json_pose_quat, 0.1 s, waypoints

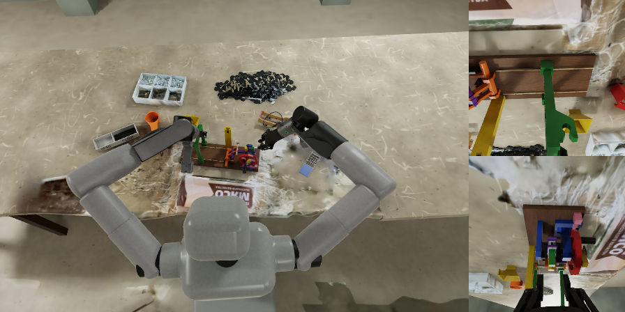R 473 -155 150, 11 57 -82, -99 17 -1, 25. L 518 106 179, 50 -9 -86, 18 98 0, 27. Camera -122 -22 1145, 48 -1 -88, -5 -100 -1
{"right": {"position": [0.473, -0.155, 0.150], "rotation": [0.235, -0.617, 0.727, 0.190], "gripper": 0.025}, "left": {"position": [0.518, 0.106, 0.179], "rotation": [0.263, 0.086, 0.961, -0.022], "gripper": 0.027}}

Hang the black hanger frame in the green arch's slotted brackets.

{"right": {"position": [0.474, -0.155, 0.150], "rotation": [0.234, -0.617, 0.728, 0.189]}, "left": {"position": [0.503, 0.107, 0.204], "rotation": [0.259, 0.086, 0.962, -0.022]}}
